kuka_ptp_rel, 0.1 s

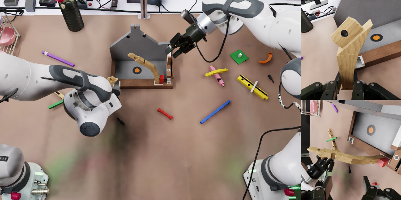R joints 26 18 -3 -108 57 113 -29, 495 -113 254, -28 70 -65, 25 -60 -76, 61. L joints -4 8 -51 -148 107 135 -129, 380 183 117, 78 -5 -62, -23 -95 -22, 24. Camera -188 0 1147, 45 -2 -89, -1 -100 1

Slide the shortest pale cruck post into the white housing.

R: GRIP(59.7)
L: PTP_REL {A1 -1.66, A2 3.21, A3 0.99, A4 0.94, A5 1.94, A6 -4.07, A7 -3.86}
L: GRIP(0.0)
